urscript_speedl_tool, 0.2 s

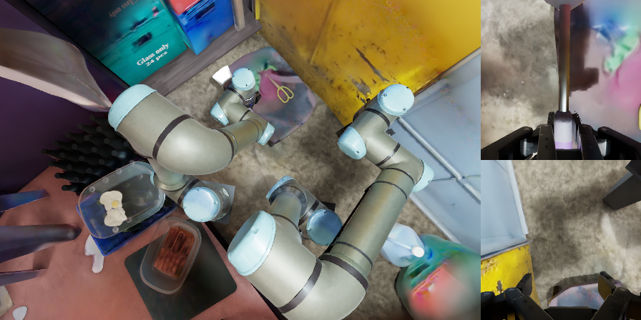R 321 930 215, 1 100 0, -88 1 -47, 85. L -61 1123 362, 0 100 0, 82 0 58, 25. Camera 1391, -8 99 11, 100 9 0

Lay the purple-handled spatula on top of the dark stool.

speedl(in_tool([0.000, 0.000, 0.000, 0.00, 0.00, 0.00]), a=5) # right
rq_move(5) # right
speedl(in_tool([-0.021, 0.052, 0.002, 0.00, 0.00, -0.02]), a=5) # left
rq_move(225) # left
